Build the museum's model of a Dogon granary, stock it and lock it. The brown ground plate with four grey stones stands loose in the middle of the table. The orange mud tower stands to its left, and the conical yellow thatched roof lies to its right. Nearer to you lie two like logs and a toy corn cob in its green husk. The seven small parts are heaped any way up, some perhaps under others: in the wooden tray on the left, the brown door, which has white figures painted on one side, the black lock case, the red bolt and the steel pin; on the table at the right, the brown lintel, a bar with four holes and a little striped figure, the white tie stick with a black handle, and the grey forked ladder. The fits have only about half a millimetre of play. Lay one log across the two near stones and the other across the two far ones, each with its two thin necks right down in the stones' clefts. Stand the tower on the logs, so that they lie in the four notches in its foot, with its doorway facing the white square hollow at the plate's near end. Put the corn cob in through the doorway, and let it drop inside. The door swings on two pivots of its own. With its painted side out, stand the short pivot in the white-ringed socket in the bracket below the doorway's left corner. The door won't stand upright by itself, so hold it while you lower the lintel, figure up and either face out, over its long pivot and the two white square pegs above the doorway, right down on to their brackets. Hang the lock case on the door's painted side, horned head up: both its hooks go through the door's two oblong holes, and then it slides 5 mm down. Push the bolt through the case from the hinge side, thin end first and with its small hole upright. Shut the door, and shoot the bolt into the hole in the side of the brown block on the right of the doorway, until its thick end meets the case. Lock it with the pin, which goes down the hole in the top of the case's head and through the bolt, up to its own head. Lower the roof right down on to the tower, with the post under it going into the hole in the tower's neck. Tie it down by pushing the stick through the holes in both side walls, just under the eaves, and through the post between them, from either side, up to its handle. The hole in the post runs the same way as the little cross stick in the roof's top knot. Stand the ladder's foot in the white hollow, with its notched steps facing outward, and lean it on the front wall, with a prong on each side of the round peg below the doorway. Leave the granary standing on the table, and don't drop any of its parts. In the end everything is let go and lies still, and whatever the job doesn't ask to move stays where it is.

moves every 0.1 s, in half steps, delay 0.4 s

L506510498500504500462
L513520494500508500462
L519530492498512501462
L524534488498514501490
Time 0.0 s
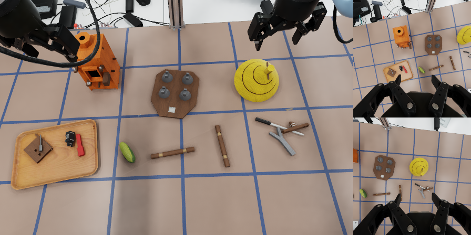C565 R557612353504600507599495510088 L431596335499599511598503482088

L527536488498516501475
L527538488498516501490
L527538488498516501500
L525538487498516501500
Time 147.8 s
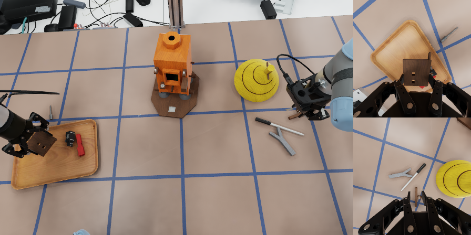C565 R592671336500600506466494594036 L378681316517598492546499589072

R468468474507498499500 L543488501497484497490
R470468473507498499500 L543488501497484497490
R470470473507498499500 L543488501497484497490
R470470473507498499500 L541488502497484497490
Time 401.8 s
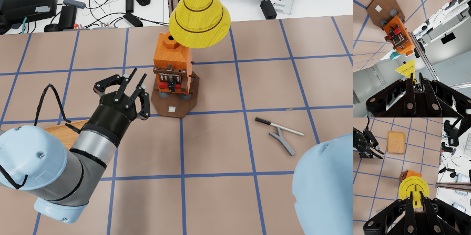C565 R508582378473596507482488598023 L475608334535512593421450536022

R461498509491522508490
R461500509491522508490
R462500508492520506490
R467502507493518504490
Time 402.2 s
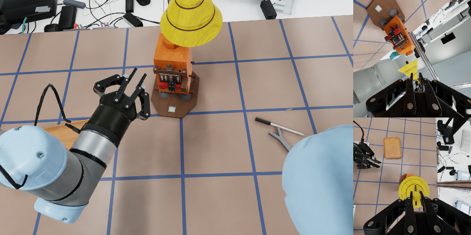C565 R503580379470595507493491599023 L475608334535512593421450536022

R472508507493516504490
R477512506494512502490
R481518505495510504490
R483520504497508503490
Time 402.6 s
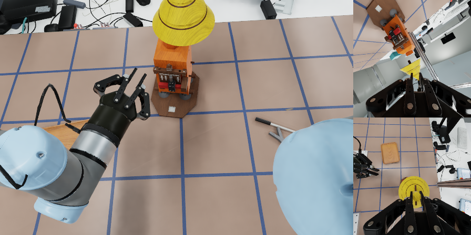C565 R498579380468595507503494600023 L475608334535512593421450536022

R484520506497506503490
R487520503498506501490
R487514503
R488514502498504501490
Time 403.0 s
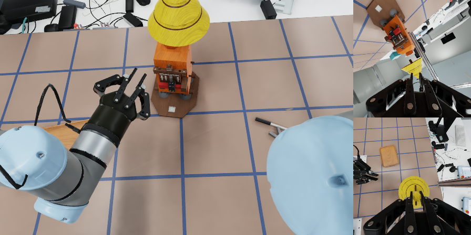C565 R495580380467594506508496600023 L475608334535512593421450536022

R491512502
R491510502498504501490
R491510502
R493510501
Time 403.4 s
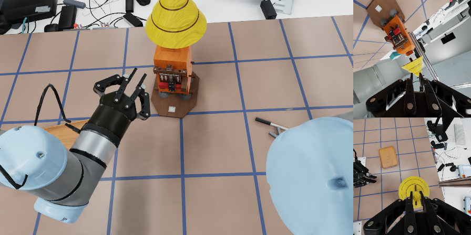C565 R494582381467594506511497599023 L475608334535512593421450536022

R493510501498504501490
R493508501
R493508501
R493508501
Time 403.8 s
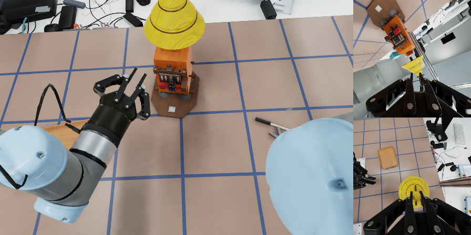C565 R493583381466594506512498599023 L475608334535512593421450536022

R493508501498502501490
R493508501
R493508501
R493508501498504501490
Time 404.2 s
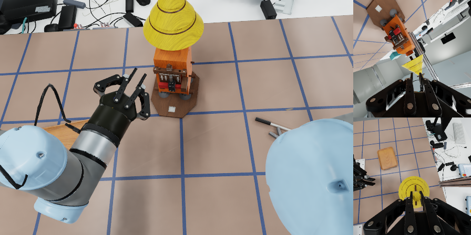C565 R492584381466594506513498599023 L475608334535512593421450536022

R494510502
R496508501
R496506501
R497504500
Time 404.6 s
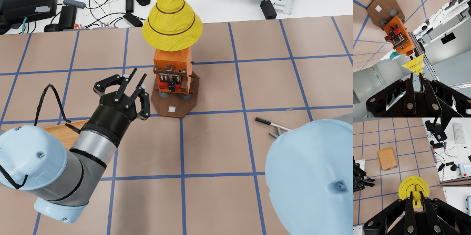C565 R491585381466594506514498599023 L475608334535512593421450536022

hold
hold
hold
hold
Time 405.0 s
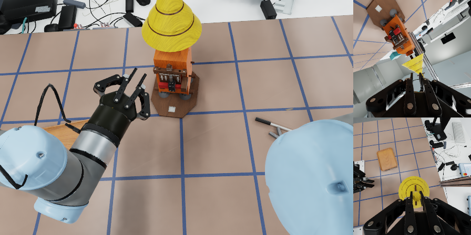C565 R491585382466594506515499599023 L475608334535512593421450536022

hold
R500502500
R498504501
R498504501
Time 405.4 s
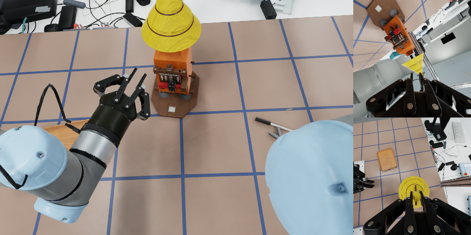C565 R491586382466594506516499599023 L475608334535512593421450536022

R497506500
R497506500
R497506500499500498490
R497506500
R498508501
R500510500
R501514502
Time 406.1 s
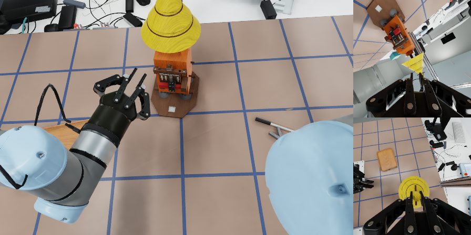C565 R490586382466594506516499599023 L475608334535512593421450536022

R501514502
R500514503
R501512502
R501508502
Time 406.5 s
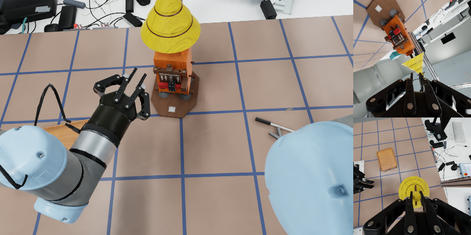C565 R490587381466594506516499599023 L475608334535512593421450536022

R501508502
R501506502
R500508500
R500508500
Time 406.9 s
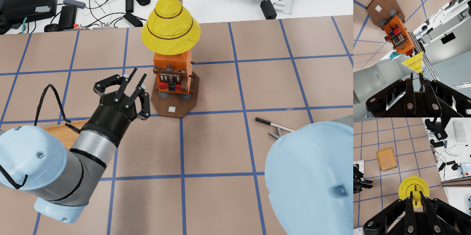C565 R490588381466594506516500599023 L475608334535512593421450536022

R500508500
R500508500
R500508500
R500506500
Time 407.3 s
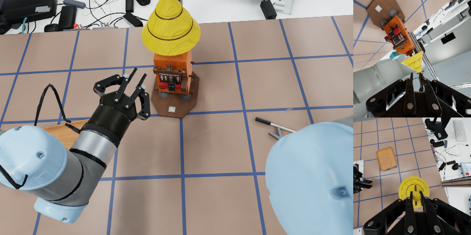C565 R490589382466594506516500599023 L475608334535512593421450536022

R501506502
R501508502
R501508502
R501508502
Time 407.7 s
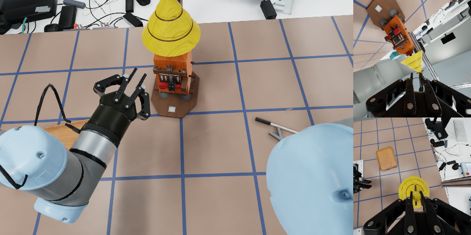C565 R490590382466594506516500599023 L475608334535512593421450536022

R502508499
R502508499
R502508499
R501506502
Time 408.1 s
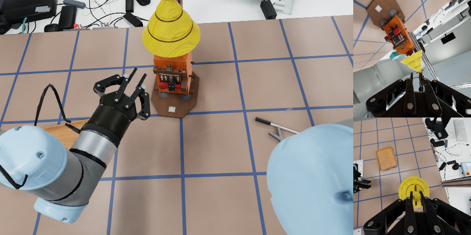C565 R490591382466594506516500599023 L475608334535512593421450536022

R501508502
R501508502
R501508502
R501508502
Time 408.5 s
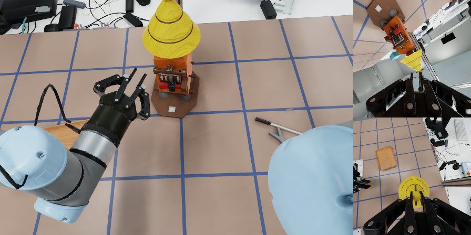C565 R490592381466594506516500599023 L475608334535512593421450536022

R501508502
R501508502
R501508502
R503506500
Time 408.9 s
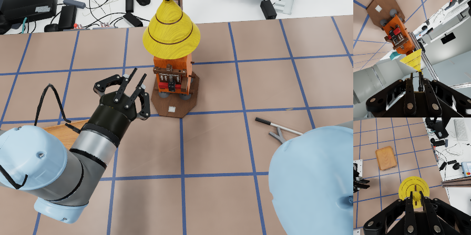C565 R490593382466594506516500599023 L475608334535512593421450536022

R503506500
R503506500
R501508502
R501508502
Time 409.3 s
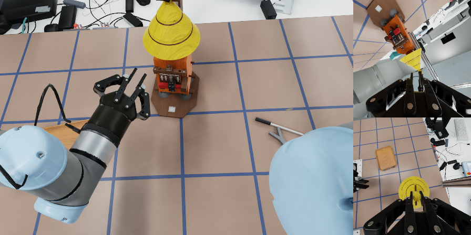C565 R490594382466594506516500599023 L475608334535512593421450536022

R501508502
R501508502
R501508502
R503508500
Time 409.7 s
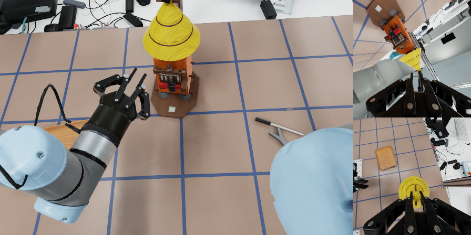C565 R490595381466594506516500599023 L475608334535512593421450536022

R503508500
R503508500
R501508502
R501508502
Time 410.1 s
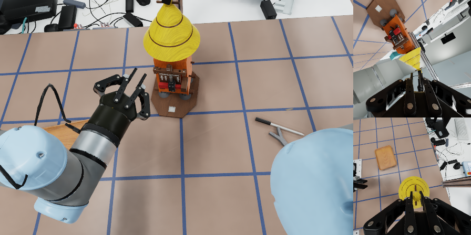C565 R490596382466594506516500599023 L475608334535512593421450536022

R501508502
R501508502
R501508502
R503506500
